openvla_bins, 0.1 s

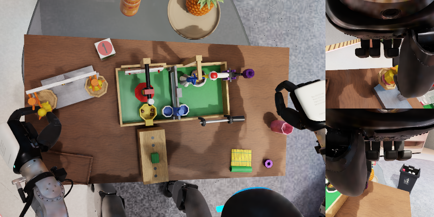R 315 -45 779, -27 -44 86, 14 87 48, 0, tips -29 -91 197, -27 -105 208, -11 -72 124, 12 -75 124, 33 -86 130. L -299 7 705, 14 -66 74, -89 -41 -19, 16, tips 3 86 197, 4 120 205, 10 76 122, 32 81 120, 54 87 122. Camera 1016, 18 4 -98

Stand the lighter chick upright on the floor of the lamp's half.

128 128 128 128 128 128 0 128 128 128 128 128 128 128 128 128 128 128 128 128 128 128 136 133 128 129 128 133 16 128 128 128 128 128 128 128 128 128 128 128 128 128 128 128
